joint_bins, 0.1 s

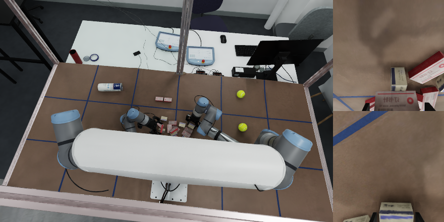R joints 38 -54 80 -77 131 91, 454 -146 23, -25 13 -96, -47 -88 0, 65. L joints -32 -115 -81 -163 -124 -176, 385 103 62, -6 -68 -73, 100 -8 0, 86. Camera -162 29 1573, 43 3 -90, 9 -100 1

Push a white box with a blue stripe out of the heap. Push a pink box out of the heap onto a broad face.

128 128 128 127 128 127 119 128 128 128 128 128 128 165
